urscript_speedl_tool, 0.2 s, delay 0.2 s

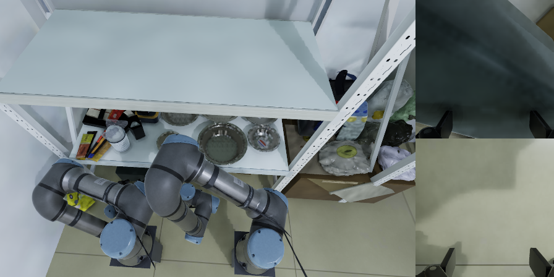R -107 1291 322, -9 100 0, -6 -1 -100, 84. L -393 1391 538, 38 46 80, 81 -59 -4, 86. Camera 1029, 1 85 52, 100 -2 0

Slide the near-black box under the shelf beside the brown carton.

speedl(in_tool([0.001, 0.002, -0.001, 0.00, 0.00, 0.00]), a=5) # right
rq_move(9) # right
speedl(in_tool([0.013, -0.002, 0.018, -0.01, 0.01, 0.00]), a=5) # left
rq_move(5) # left
